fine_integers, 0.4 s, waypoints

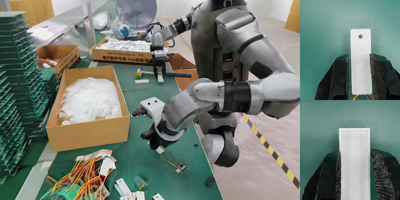R 132 -218 31, -3 50 -86, 100 2 -2, 21. L 190 215 34, 25 -42 -87, -84 -54 1, 15. Camera 228 637 403, -5 -87 -49, -100 6 0
13170,-21837,3112,-19004,-19260,-4917,2100,18960,21475,3356,24709,-13497,6376,1473

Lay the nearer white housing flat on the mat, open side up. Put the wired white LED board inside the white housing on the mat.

14592,-11143,3201,-22845,-15679,-6030,0,17473,13418,3878,17932,-20308,4710,0
